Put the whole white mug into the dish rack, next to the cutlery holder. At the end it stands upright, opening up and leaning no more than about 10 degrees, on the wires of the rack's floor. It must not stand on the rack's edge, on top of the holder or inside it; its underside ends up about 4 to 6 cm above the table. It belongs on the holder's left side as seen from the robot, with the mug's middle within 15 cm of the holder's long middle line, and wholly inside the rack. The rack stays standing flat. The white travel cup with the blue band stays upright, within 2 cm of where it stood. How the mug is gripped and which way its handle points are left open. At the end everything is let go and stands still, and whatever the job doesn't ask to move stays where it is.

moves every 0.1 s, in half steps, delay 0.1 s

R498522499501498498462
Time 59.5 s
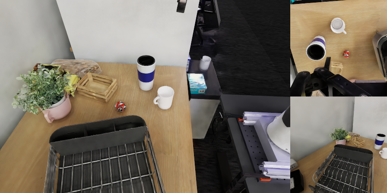C547 R523558393490599494486493401087e642496355

R500542497501494498462
R496592495502490497463
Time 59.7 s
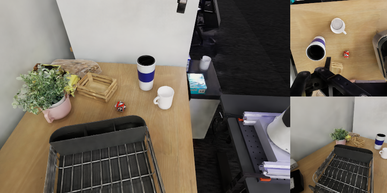C547 R523559393491599494486493401079e642496355

R492632494504486498479
R490666490505482496494
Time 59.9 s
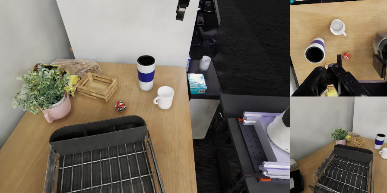C547 R523565393492599494487493401053e641496355

R491680489506480495500
R491684489507480493500
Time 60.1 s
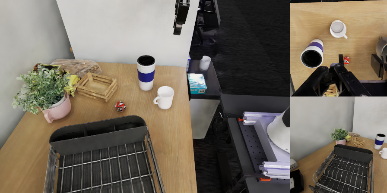C547 R522581392493600494492494401050e638496355

R492680490509478494500
R491678491509478494500
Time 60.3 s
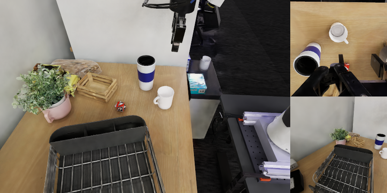C547 R522592391495600495495494400050e635496356

R492678494509478494500
R492678494508478496500
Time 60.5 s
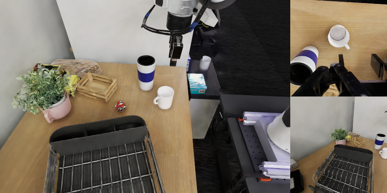C547 R522605390497600496499496400050e629496356

R491678496508480496500
R491652496505482496500
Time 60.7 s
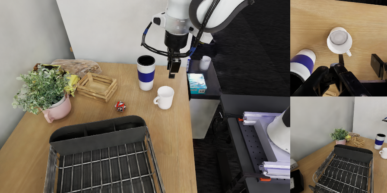C547 R521619390498600498504498400050e622497357

R491626496505484496500
R491574496501490498500
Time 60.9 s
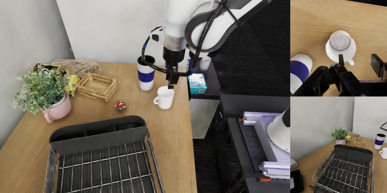C547 R522631390500600500508500400050e614499358

R489534495499494502500
R489504495
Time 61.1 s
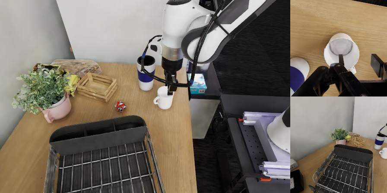C547 R522639390502600501511501401050e608501358

R487490494
R487488494
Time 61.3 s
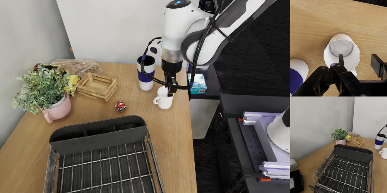C547 R522639390502600501511501401050e608501358

R490490493
R493490493
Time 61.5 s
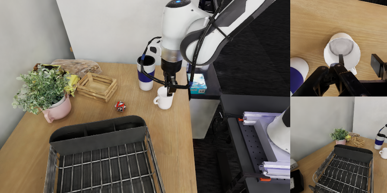C547 R521639390501600501511501401050e608501358

R496492495
R498494496
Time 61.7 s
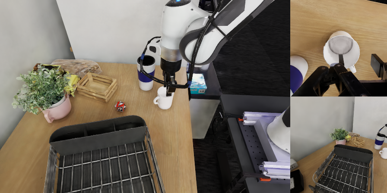C547 R520638390500600500512500401050e608501358

R501496498
R503496500
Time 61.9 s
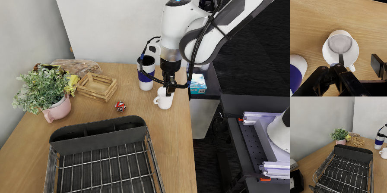C547 R520638389500600500512500401050e608501358

R504496501
R504496501
R504498501
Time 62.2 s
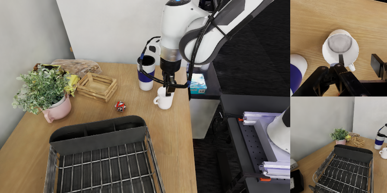C547 R520638390500600500512500401050e608501358

R506500499
R507500497
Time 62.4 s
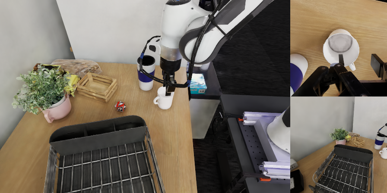C547 R520638390500600500512500401050e608501358

R507502497
R504500498
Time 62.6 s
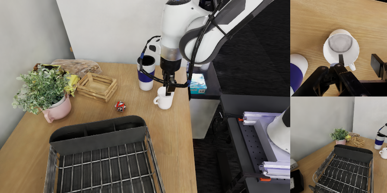C547 R520638390500600500512500401050e608501358

R503500500
hold
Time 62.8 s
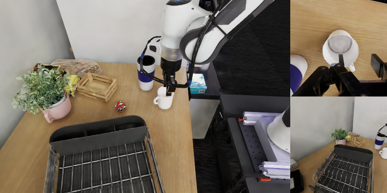C547 R520638390500600500512500401050e608501358

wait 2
R501516498
R502530497
R501556496
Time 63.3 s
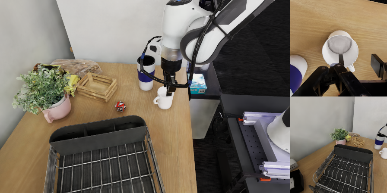C547 R521638389500600500512500401050e608501358

R498578496
R494588498
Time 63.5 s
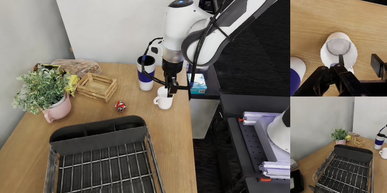C547 R522640389499600499511499401050e608501358

R489594502
R486582502
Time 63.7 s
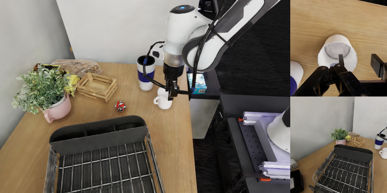C547 R523644388499600499511499401050e605502358

R483568503
R482548505
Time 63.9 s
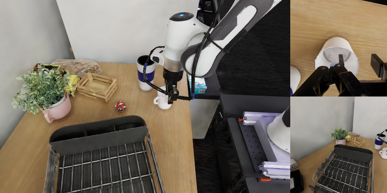C547 R523649388499600499511499401050e602503358

R481532506
R481522506501500498460
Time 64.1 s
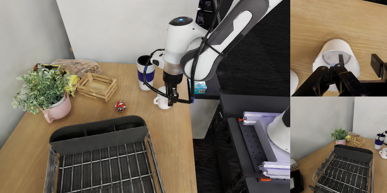C547 R523651388500600500511500401050e600504358

R479520505501500498460
R482520505501500498460
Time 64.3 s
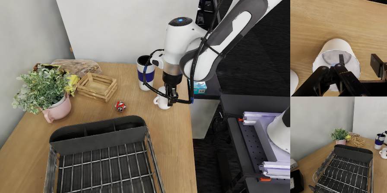C547 R522652388500600500512500401041e599505358

R489520505501500498467
R494514505500500500482
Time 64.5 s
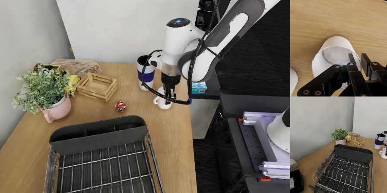C547 R521653388500600500512500401013e598505358

R499508504500502500491
R505506503500500500493
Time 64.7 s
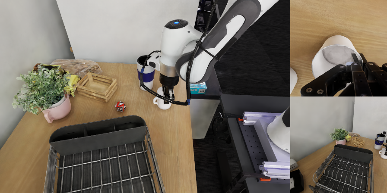C547 R520653388500600500512500401007e597506358

R506506502500500500493
R506490502500500500493
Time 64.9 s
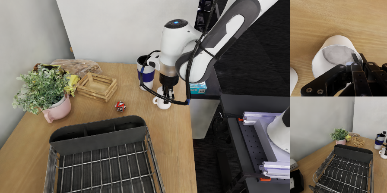C547 R520653388500600500512500401007e597506359

R506474502
R504434498
R501392491
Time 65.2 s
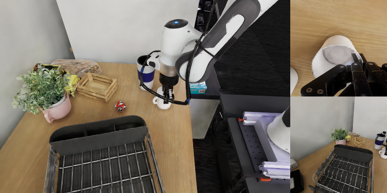C547 R520653389500600500512500401007e597506359

R498342482
R499300470
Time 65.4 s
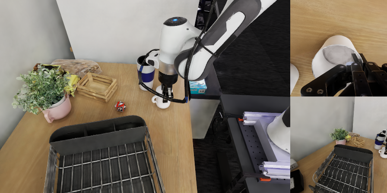C547 R518650388500600499512499401007e599505358

R496282453
R497280439
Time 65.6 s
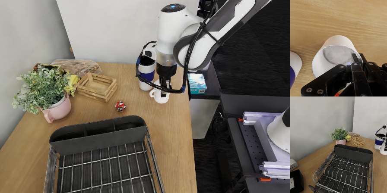C547 R516638387500600498513498401007e605502358

R484310411
R472342390507502497493
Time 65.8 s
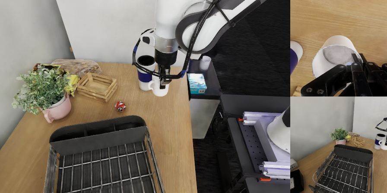C547 R513624382499600497513497401007e613499356

R456388369508502496493
R445424359508502496493
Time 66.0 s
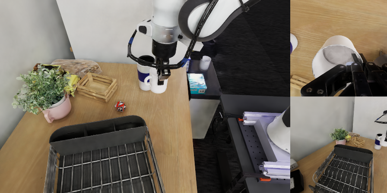C547 R509611370498600496513497401007e618498354

R436454357508502496493
R430472360509504494493
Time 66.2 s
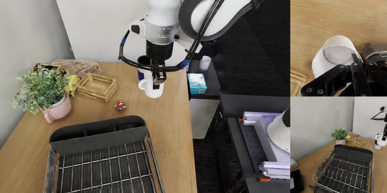C547 R505608361498600496514497401007e617498352

R422484360509504494493
R415488360509504494493
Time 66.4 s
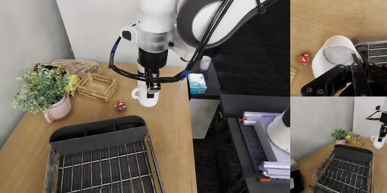C547 R500607349498600496514497401007e614499350

R414488359508504496493
R412486360508506496493
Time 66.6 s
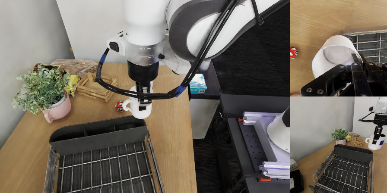C547 R494607337499600496514497401007e608501348

R413496363510506497493
R412508365510506497493
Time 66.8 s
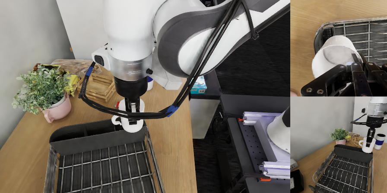C547 R488608325499600496514496401007e601504345

R427520392510504497493
R440530419511504498493
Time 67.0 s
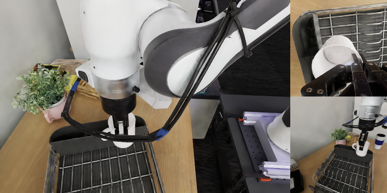C547 R482610314499600495514495401007e594508342

R460516462513504499493
R477496494513504499493
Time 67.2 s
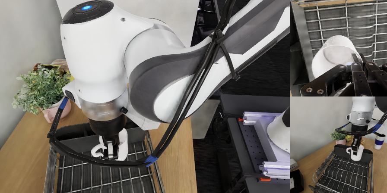C547 R478615306500600494514494401007e588512339

R489474512513504502493
R497462518513504502493
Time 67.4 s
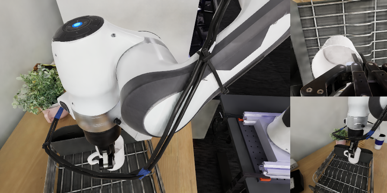C547 R476618304501600494514494401006e585514338

R503460520513504502493
R505462521513504502493
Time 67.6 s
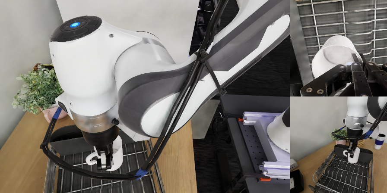C547 R475618304501600495514495401006e585515338

R507468517512504501493
R509474511507504500493
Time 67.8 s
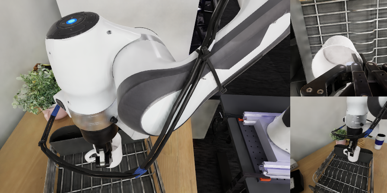C547 R474616305500600498513497401006e585515338

R511484505
R509492504
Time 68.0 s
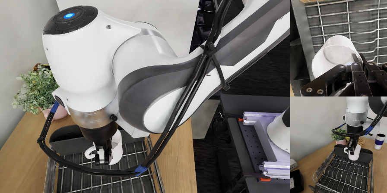C547 R475614306500600499512499401006e586514337

R506500502
R505506503
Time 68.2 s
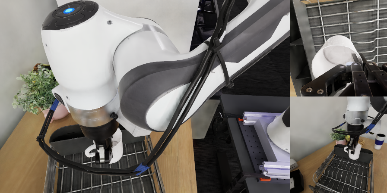C547 R475612306500600500512500401006e586514337

R505508503
R504506501
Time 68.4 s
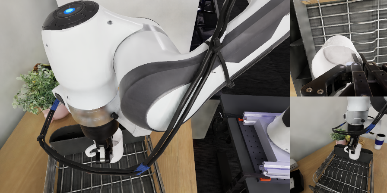C547 R475613306501600500511500401006e587513337

hold
hold
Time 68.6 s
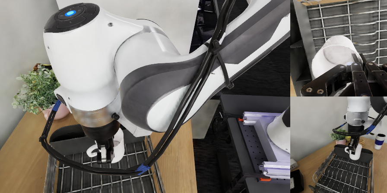C547 R476613307501600500511500401006e587513337

R497498498
R497498498
R497500498
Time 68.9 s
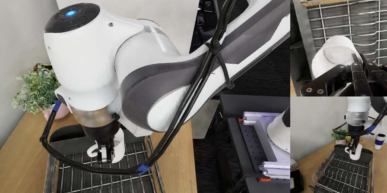C547 R476613307501600500511500401006e587513337

hold
hold
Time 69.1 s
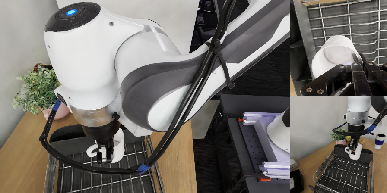C547 R476613307501600500511500401006e587513337

hold
hold
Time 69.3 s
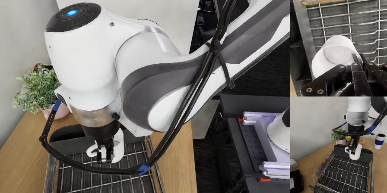C547 R476613307500600500511500401006e587513337

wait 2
R496520499
R491540499
R486578500
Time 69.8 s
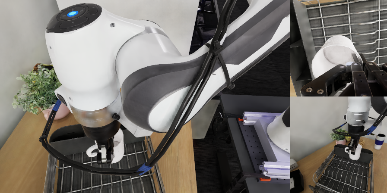C547 R476614306500600500511500401006e587513337

R478612499
R477628498
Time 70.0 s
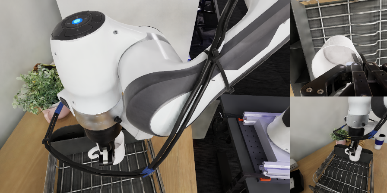C547 R476617307500600500511500401006e586514337

R476632500
R477614501
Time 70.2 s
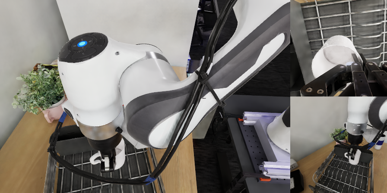C547 R475626306500600500511500401006e583516336

R482594502
R483566503
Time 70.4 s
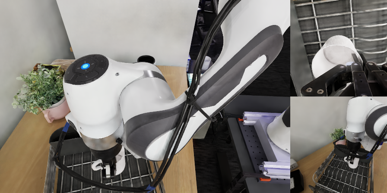C547 R475634306500600500511500401006e580519336

R485546504
R485528504
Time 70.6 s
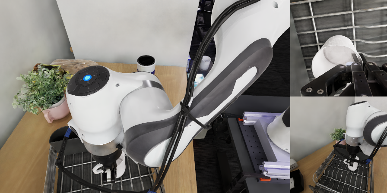C547 R475639306500600500511500401006e578521335

R487518505
R487514505
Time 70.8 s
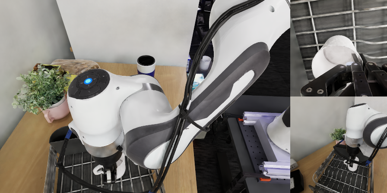C547 R475640306500600500511500401006e578522335

R487514505
R487514505
R487514505
R488514504500498500540
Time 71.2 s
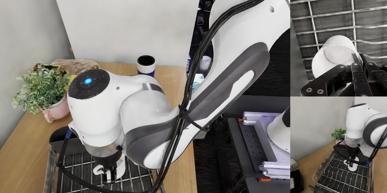C547 R475640306500600500511500401006e578522335

R487510501500498500540
R488508499500498500540
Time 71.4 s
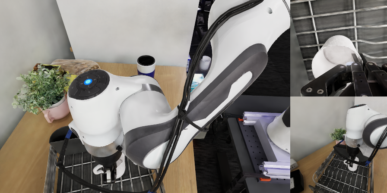C547 R474641306500600500511500401018e577522335

R490506500500498500531
R494502501500498500519
